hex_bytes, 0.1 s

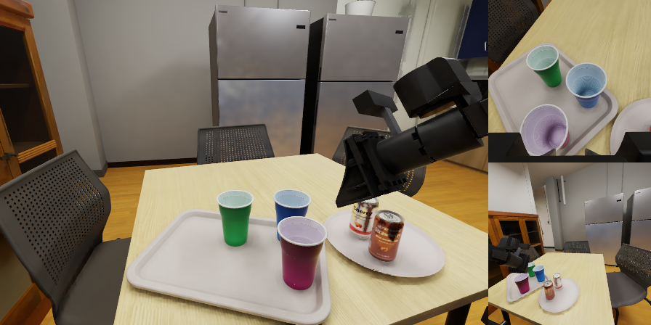R 185 202 378, -56 60 57, 78 16 61, 35. Camera 385, 0 32 95, 100 0 0

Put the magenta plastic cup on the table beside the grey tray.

8077FF80180280A800884
